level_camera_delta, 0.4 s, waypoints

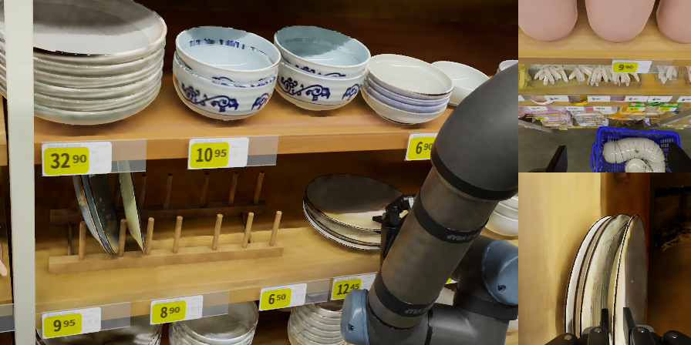R 327 654 907, -31 44 84, -15 -90 42, 16. L -505 288 362, -14 89 44, 93 -3 36, 88. Camera 707, 10 54 84, 98 -17 0

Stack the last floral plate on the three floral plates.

R517480453500500500501 L500500500500500500501
